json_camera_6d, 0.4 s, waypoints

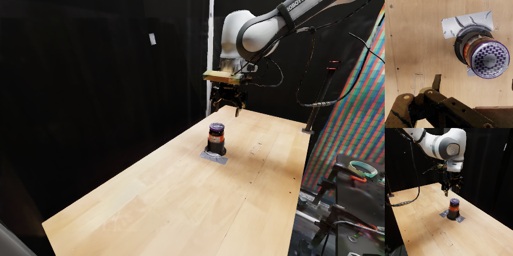R 142 -58 655, 0 88 47, -81 -27 51, 87. Camera 469, -1 -87 -49
{"arm": {"position": [0.142, -0.058, 0.655], "rotation": [-0.581, 0.386, -0.716, -0.814, -0.272, 0.514], "gripper": 0.087}}

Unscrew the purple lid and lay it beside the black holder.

{"arm": {"position": [0.136, -0.065, 0.660], "rotation": [-0.603, 0.394, -0.693, -0.797, -0.291, 0.529], "gripper": 0.087}}
